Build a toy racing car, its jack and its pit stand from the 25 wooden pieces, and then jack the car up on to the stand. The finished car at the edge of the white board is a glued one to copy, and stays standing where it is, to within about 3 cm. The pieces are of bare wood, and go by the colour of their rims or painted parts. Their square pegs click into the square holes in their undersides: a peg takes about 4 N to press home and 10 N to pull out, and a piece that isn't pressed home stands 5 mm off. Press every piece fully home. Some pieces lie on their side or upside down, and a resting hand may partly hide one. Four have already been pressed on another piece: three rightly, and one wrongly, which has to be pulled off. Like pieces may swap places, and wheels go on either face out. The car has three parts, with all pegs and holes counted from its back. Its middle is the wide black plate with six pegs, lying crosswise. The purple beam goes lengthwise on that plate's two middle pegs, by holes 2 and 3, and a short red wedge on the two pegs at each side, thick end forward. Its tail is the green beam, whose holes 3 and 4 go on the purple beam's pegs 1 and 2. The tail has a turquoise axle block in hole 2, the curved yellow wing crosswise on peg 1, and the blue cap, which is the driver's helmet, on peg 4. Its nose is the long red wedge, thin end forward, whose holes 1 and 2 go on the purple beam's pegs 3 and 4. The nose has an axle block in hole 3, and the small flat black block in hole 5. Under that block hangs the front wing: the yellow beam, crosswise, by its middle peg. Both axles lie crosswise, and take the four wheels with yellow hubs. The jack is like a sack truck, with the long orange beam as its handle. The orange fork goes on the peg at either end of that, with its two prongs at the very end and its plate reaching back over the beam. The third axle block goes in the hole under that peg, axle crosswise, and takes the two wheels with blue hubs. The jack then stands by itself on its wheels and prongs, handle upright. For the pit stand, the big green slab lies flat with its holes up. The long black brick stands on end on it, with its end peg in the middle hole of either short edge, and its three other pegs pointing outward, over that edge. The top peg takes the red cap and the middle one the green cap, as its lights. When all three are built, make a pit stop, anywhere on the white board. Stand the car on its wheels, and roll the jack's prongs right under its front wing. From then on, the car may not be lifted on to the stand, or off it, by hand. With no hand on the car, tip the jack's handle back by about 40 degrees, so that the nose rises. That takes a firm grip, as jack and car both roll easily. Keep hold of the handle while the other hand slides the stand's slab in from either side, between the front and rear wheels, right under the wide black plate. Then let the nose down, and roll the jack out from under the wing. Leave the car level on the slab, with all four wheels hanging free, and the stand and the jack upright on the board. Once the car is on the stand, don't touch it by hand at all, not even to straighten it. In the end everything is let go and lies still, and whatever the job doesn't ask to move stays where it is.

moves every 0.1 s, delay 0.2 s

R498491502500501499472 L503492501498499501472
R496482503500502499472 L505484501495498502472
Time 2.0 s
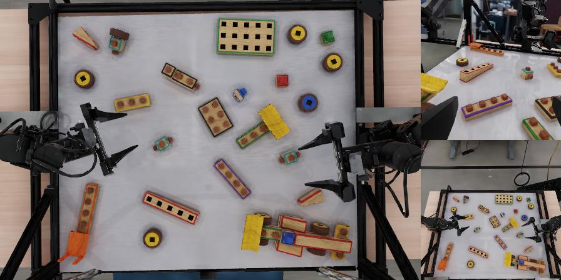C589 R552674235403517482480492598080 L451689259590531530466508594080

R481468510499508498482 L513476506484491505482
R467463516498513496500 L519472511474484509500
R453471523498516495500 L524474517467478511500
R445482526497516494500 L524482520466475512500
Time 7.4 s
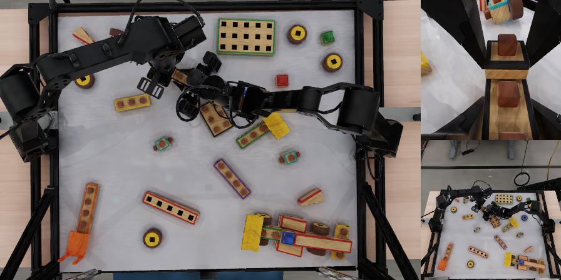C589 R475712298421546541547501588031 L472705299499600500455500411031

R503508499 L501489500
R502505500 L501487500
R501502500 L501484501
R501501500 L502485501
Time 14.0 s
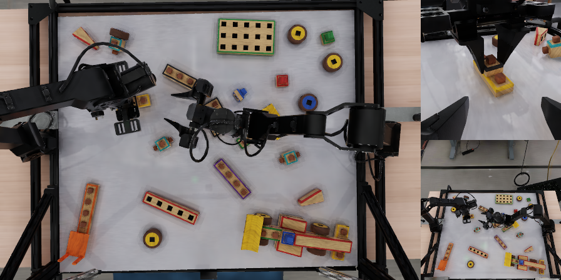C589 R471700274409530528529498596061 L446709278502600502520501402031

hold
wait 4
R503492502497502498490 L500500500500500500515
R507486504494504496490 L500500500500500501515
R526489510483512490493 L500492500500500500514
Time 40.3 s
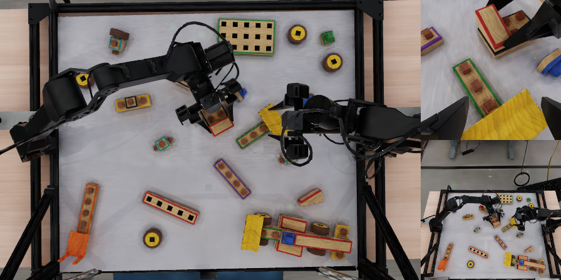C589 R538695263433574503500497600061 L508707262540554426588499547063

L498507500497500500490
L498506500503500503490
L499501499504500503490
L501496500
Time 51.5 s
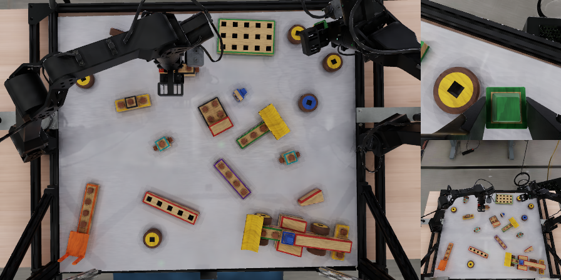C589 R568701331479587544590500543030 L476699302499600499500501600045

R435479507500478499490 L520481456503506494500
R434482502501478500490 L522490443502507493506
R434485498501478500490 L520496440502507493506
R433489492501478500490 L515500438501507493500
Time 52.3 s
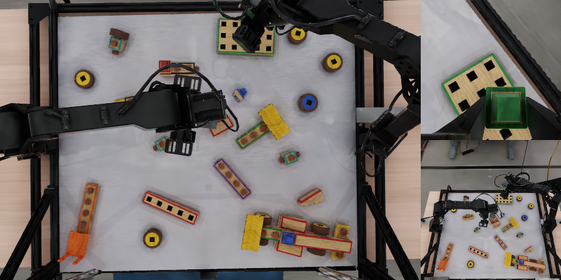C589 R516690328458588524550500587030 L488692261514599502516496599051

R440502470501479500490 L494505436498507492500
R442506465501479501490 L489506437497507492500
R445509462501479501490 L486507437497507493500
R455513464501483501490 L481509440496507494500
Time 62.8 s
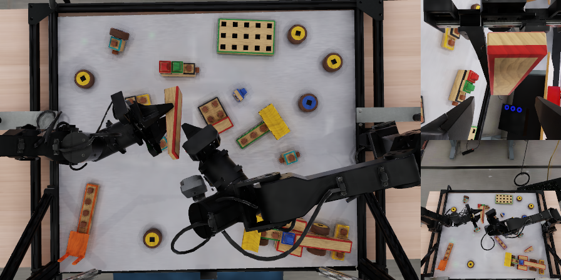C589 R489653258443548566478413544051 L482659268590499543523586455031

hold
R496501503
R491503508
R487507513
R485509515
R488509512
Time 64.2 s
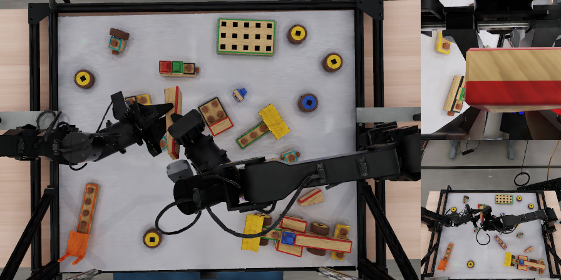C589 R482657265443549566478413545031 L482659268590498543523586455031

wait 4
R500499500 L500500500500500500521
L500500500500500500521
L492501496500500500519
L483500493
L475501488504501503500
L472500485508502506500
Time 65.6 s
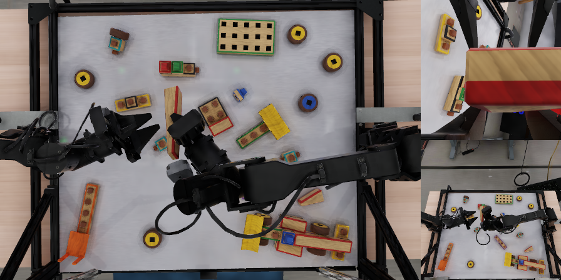C589 R482657265443549566478413545031 L470660261593505537504597478051

L491506491538515522500
L489506491539516522500
R498495498503498496490 L486507491539518521500
R496490497506496492490 L485507491538520520500
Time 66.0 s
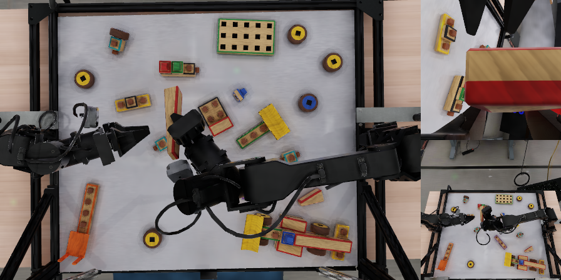C589 R482657265443549566478413545031 L466663257595520524472590532051

R492501493514491481490 L482506492537522518500
R489515491521486472490 L479505491537524517500
R486530488525483466490 L475503490536526516500
R485536488526482464490 L473502490535527515500
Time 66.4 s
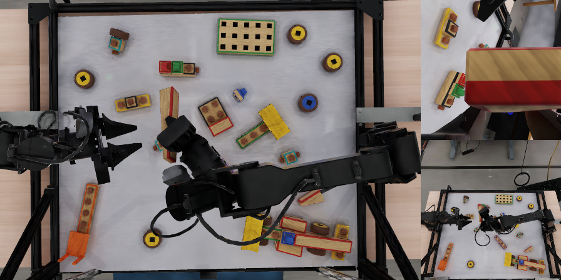C589 R479658262446550567454415526031 L459665254592537511469551580051

R486540487526481463490 L474497491530525512500
R487542487526481463490 L475493492525523510500
R487546487525481463490 L482488494515515506500
R486549487524481463490 L489486497508508503500
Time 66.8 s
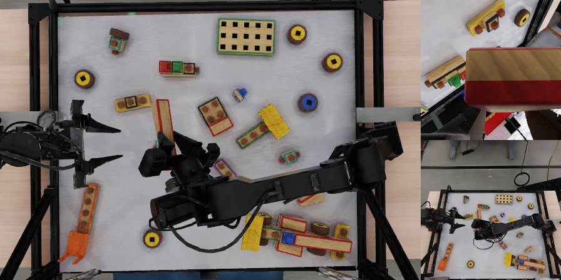C589 R475674257452551572417447482031 L449664250585552500495508600051

R485546490519484469490 L496491499503503501500
R484543492515488476490 L499496500
R487530495508493487490
R490520499504497495490
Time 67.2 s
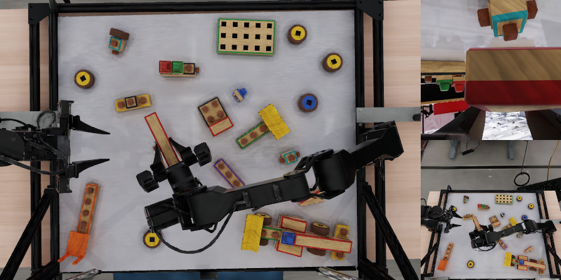C589 R469692253456550575412494453031 L446660249584555497503500600051

R495508500
R498502500
hold
hold
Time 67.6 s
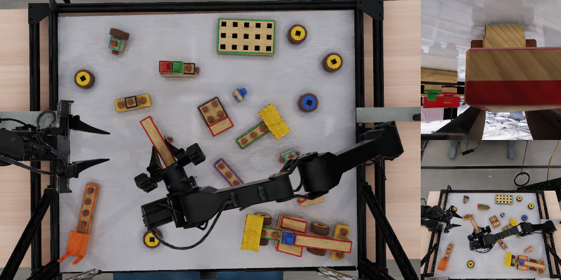C589 R467698253457549575413500450031 L446660249584555497503501600051

hold
R505491499499500500490
R510483498498499500490
R519469497494497502490
R526459496491496503490
R533453495487494505490
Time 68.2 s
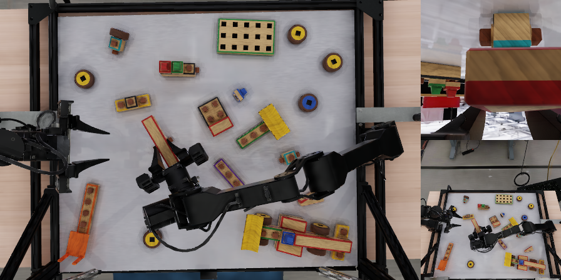C589 R471691252455552573414498449031 L446660249584555497503501600051

R539453495485493506490
R545458495484492505490
R548462493484491505490
R553468493483490506490
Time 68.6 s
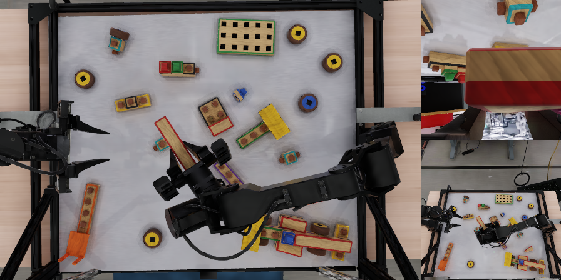C589 R485672251446561558419482444031 L446660249584555497503501600051

R555473492483490507490
R558481491483489507490
R560486491483488507490
R561494489483486508490
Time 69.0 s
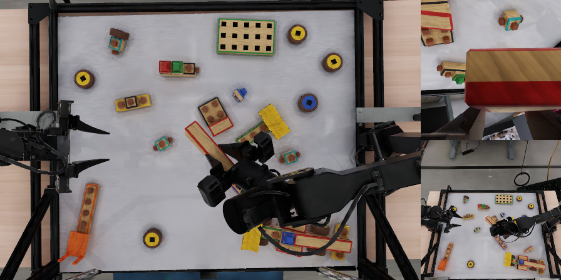C589 R507661248435568534429462441031 L446660249584555497503501600051

R561499487484486508490
R561507484484485508490
R560511483485484509490
R551512483487485509490
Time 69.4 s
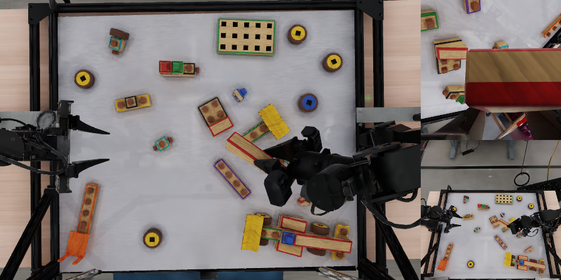C589 R532659243424565505445441442031 L446660249584555497503501600051

R544510483488486508490
R528502488492490505490
R516493493495494503490
R506493497498497501490
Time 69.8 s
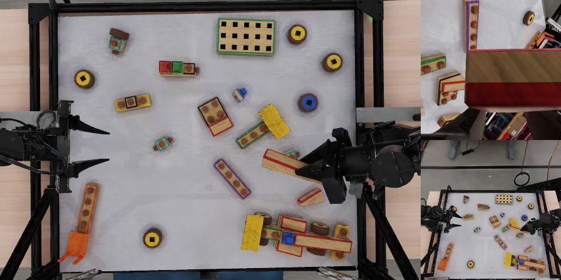C589 R549662237419555479463425445031 L446660249584555497503501600051

R502498499
hold
hold
hold
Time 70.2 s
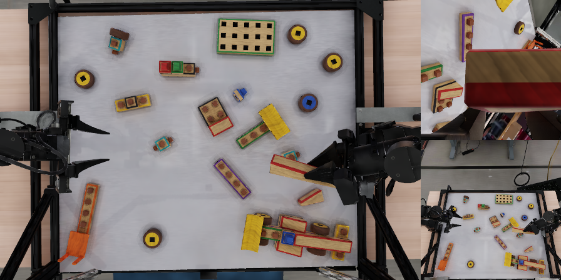C589 R550661236420555477464424445031 L446660249584555497503501600051

hold
R496490502501502500490
R492482503502503498490
R473474509507508496490
R457474515511513493490
R443480518514516492490
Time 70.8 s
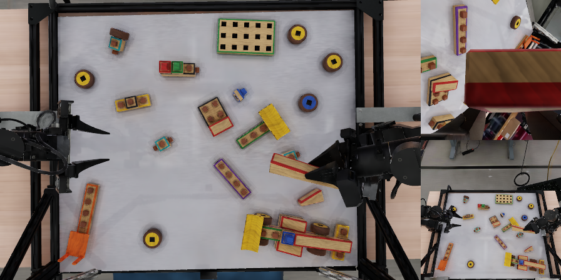C589 R546654237420557482461427444031 L446660249584555497503501600051

R437489517515517491490
R435499515516516491490
R435506514517515492490
R437516512517514492490
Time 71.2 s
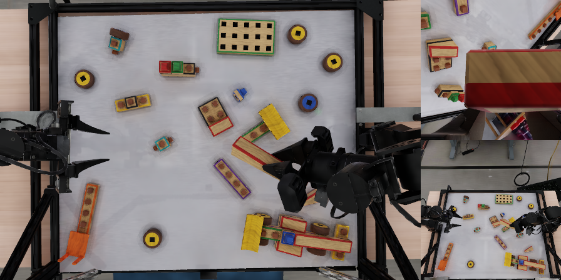C589 R521650244427567514440446441031 L446660249584555497503501600051

R438522511517513493490
R442530510517512493490
R445534509517511493490
R449540509517510494490
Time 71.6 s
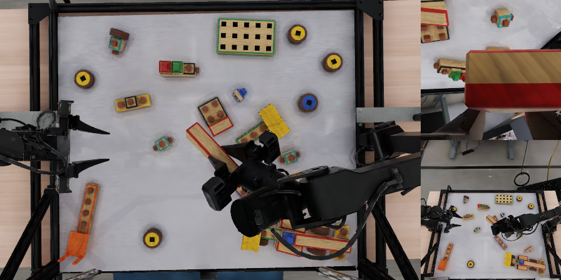C589 R497659248438567542425468442031 L446660249584555497503501600051

R452545508517509494490
R458550507516508494490
R462552506516508495490
R469549506513506496490
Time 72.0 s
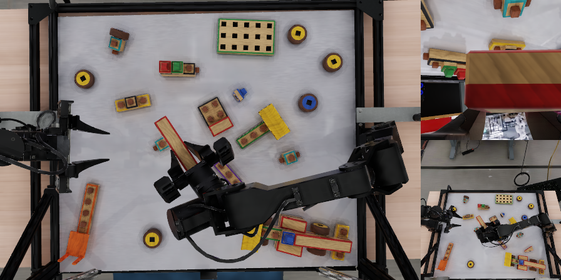C589 R478677251450558564417488446031 L446660249584555497503501600051

R475545504510505497490
R483531502506502498490
R488520502503501500490
R494510501
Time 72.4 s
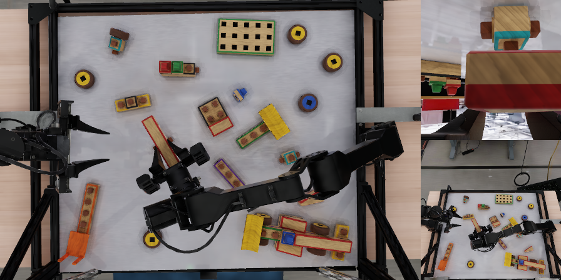C589 R468695253457550575413500450031 L446660249584555497503501600051

R498503500
hold
hold
hold
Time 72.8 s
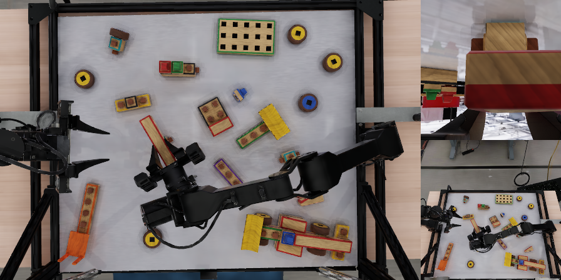C589 R467697253457549575413500450031 L446660249584555497503501600051

R500501500
R500503500
R500503500
R499503500
R499504500
R500504500
R500505499
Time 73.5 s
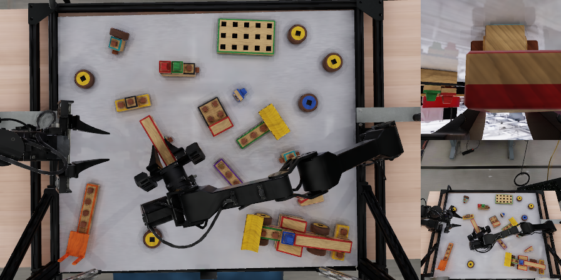C589 R467698253456549575413500450031 L446660249584555497503501600051

R500505499
R500506500
R500508500
R500509500
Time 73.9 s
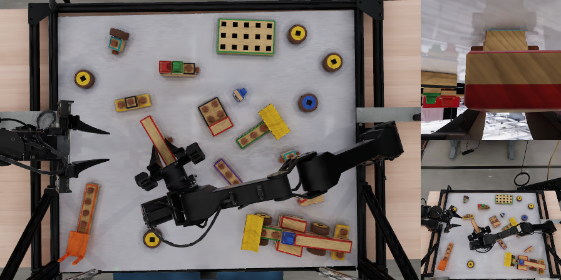C589 R467700253457549575413500450031 L446660249584555497503501600051

R501510500
R501509499
R500506498
R500500499
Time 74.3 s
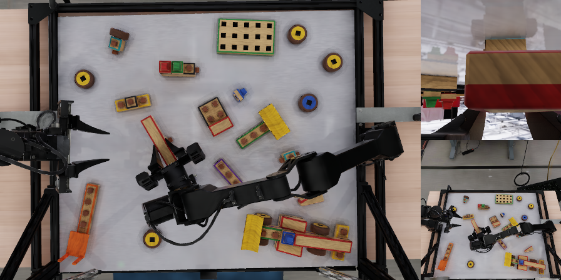C589 R467702253456548576413499450031 L446660249584555497503501600051

R500496501
R500498501
hold
hold
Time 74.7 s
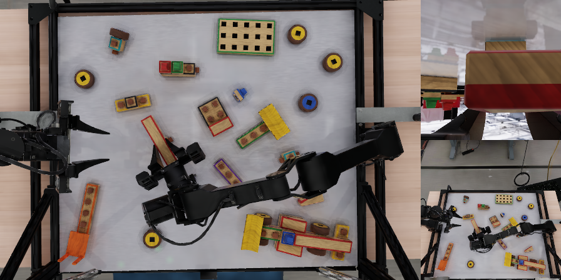C589 R467702254457549575413500450031 L446660249584555497503501600051

hold
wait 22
R500500500500500500515 L503491503500499502460
R500499501500500500515 L505482506500497505460
R504495493500500500514 L518481520500492515461
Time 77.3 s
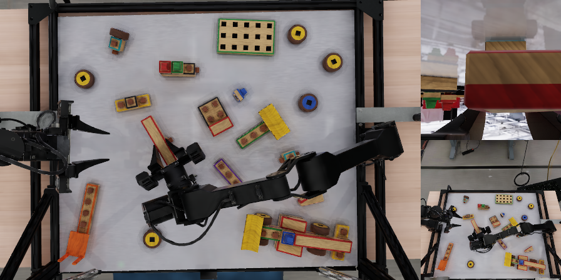C589 R467701253456549575413500450031 L446658250584554497503501600040

R508491486 L530486533500487524480
R512487479 L537499544498484528500
R514485477 L537510547497484528500
R524478480491503506500 L532522550495485526500
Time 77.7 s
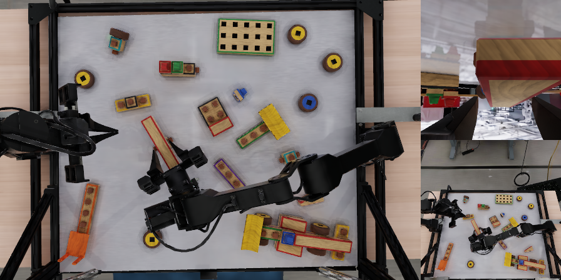C589 R470698249457549575413500450045 L456654261564577507487501599000

R533471483484506513500 L528527549494487525500
R539467491473511520500 L521534549493488523500
R541465496467514525500 L517538547493488521500
R543468498463516526500 L510543545493489519500
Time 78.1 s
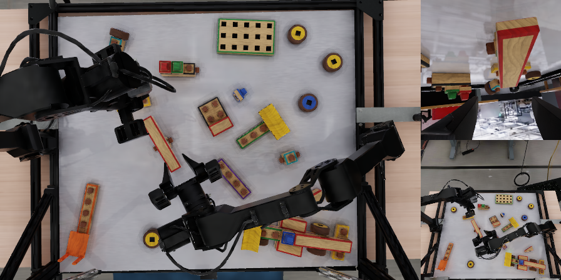C589 R481687242455556569411478459045 L468665282531595510467501594000

R543471499462516525500 L507546543493489518500
R544477499462516523500 L502544534493492515500
R545480499461516522500 L499540526495493511500
R546485497460516520500 L499530514497496506500
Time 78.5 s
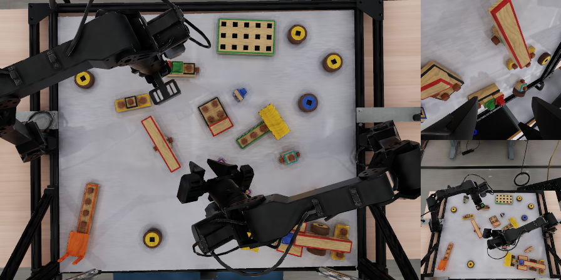C589 R498675241447570547422438504045 L470683299505600502453501588000

R547489496459516518500 L499521507499498503500
R549493494458516516500 L500510502
R549495492457514515500 L500504501
R549499489456513512500
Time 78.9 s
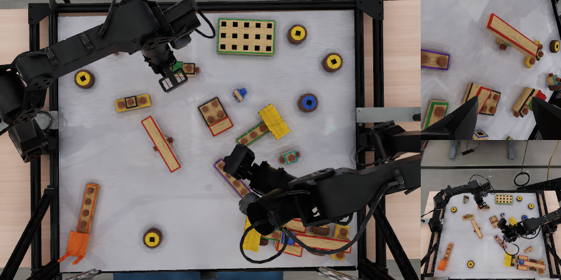C589 R517670239436575520446439558045 L470692302500600499450501587000

R548501488456512511500
R542500487460509508500
R536499488465507506500
R524492492477504503500
